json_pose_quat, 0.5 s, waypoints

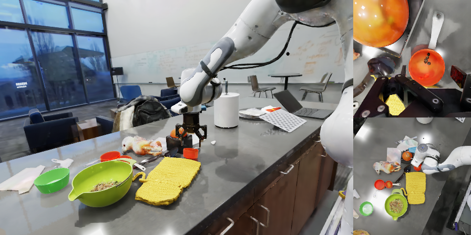R 591 -67 63, 6 1 -100, -81 -58 -6, 79. Camera 27 482 412, 74 -62 -26, -65 -75 -7
{"arm": {"position": [0.591, -0.067, 0.063], "rotation": [0.019, -0.890, 0.455, -0.024], "gripper": 0.079}}

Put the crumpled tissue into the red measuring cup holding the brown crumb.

{"arm": {"position": [0.591, -0.205, 0.095], "rotation": [0.008, -0.831, 0.556, -0.001], "gripper": 0.046}}
